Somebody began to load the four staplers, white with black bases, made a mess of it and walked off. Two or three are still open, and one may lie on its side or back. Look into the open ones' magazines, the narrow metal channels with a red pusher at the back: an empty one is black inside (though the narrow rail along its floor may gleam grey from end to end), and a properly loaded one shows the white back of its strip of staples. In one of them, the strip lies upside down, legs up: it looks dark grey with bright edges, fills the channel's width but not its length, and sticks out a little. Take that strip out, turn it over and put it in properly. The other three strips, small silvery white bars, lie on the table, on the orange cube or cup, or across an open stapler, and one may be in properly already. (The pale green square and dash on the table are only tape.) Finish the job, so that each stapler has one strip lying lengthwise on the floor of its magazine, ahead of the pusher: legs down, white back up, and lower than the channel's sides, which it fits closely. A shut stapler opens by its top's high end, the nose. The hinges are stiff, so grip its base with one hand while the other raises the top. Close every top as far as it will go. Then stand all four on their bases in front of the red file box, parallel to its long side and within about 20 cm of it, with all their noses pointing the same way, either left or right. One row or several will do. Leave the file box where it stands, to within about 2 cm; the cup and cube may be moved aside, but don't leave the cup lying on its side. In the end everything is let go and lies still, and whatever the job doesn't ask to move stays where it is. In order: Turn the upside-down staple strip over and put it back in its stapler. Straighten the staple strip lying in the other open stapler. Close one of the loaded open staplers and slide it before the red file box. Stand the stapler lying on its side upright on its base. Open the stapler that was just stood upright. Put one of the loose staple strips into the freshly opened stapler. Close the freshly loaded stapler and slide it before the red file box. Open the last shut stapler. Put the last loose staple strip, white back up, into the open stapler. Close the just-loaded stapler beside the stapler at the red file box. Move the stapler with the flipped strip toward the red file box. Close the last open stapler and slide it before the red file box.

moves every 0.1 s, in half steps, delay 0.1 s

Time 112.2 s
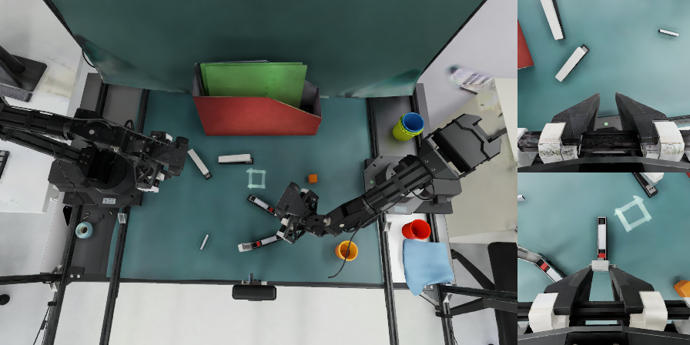C572 R515720290451582529549499587020 L439696312525597496484500401020

R477520517478504464490
R479522518476506463490
R482522516476506461490
R484526515476504461490
R485526513476504461490
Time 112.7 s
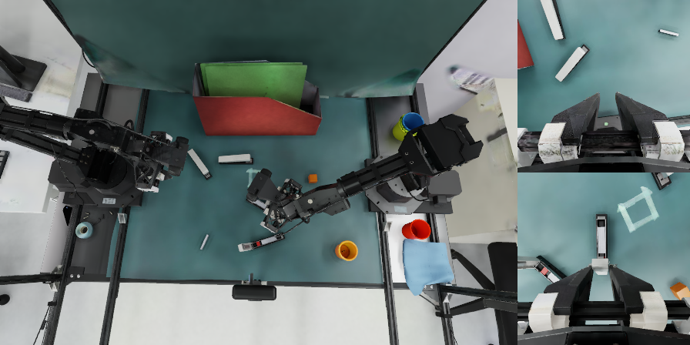C572 R508721294473595515549500587020 L439696312525597496484500401020

R485530513477504459490
R481532512477504459490
R481534512482502473490
R481536510489502485490
R484540508496500493490
